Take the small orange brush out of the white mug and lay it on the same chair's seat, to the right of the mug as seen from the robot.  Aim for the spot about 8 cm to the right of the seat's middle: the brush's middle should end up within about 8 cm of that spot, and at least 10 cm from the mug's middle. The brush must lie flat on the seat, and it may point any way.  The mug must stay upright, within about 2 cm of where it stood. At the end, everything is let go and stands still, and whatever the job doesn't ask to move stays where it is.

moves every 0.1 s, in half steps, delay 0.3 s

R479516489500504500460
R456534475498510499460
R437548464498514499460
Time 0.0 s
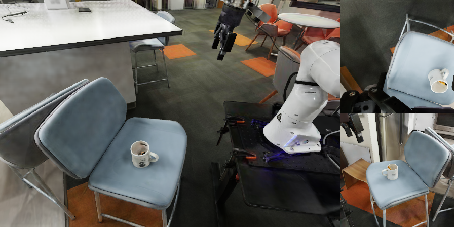C542 R549565409488599508504509400088e670481367

R423560456496518498460
R417562454497520497464
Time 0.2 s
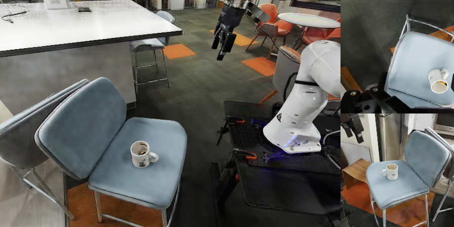C542 R548566409488599508503509400081e669481367

R417562456497520497473
R413558459496520498483
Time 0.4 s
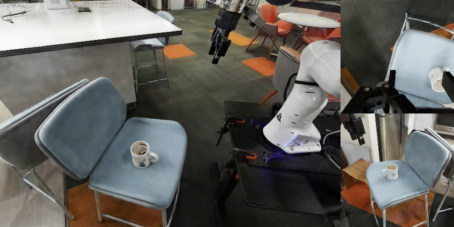C542 R544569406488599508500508400062e665479368

R411556460496522498493
R412554460496522498500
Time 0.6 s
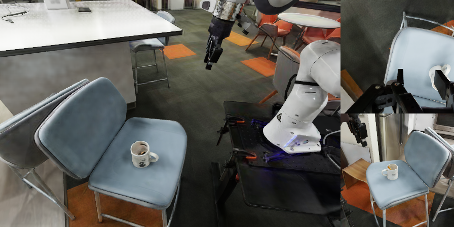C542 R540574403489599508496508400042e658476369

R411556460496522498500
R411556458494522498500
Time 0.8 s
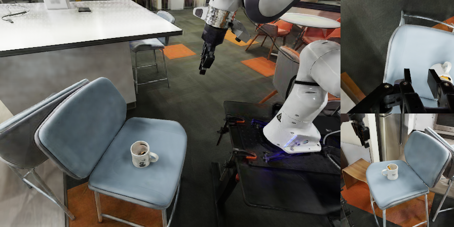C542 R534579400490599508492507401030e651474370

R411558458494524498500
R411560458494524498500
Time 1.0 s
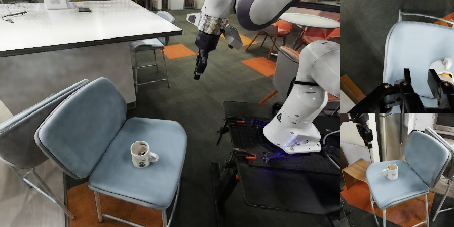C542 R529583397491599508487507401030e644472371

R410560457496524498500
R411562458496524498500
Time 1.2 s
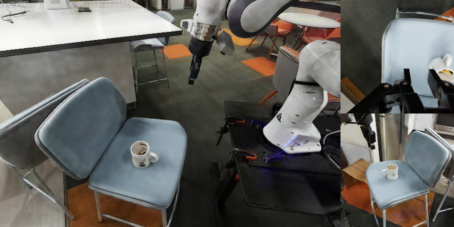C542 R524587394491599508483506402031e636471371

R411562458494526498500
R411564458494526498500
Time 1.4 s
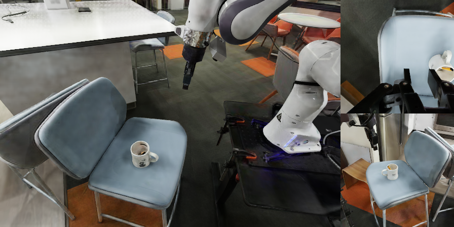C542 R519591392493599507478505403031e628471372

R411564458494526498500
R411566458494528498500
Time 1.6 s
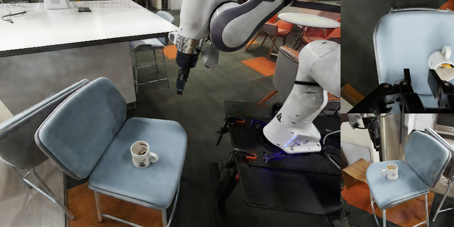C542 R514596389493600507473505404031e620471372

R412566456494528499500
R412566456494528499500
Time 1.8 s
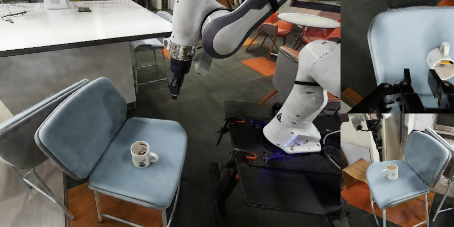C542 R509600386495600507467505406031e613473373

R414568457494530499500
R416570458494530498500
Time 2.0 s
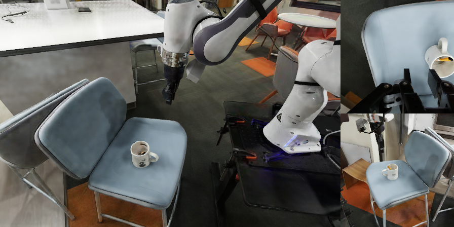C542 R504605383496600506461504408031e605475373

R416570458494532498500
R416572458494534498500
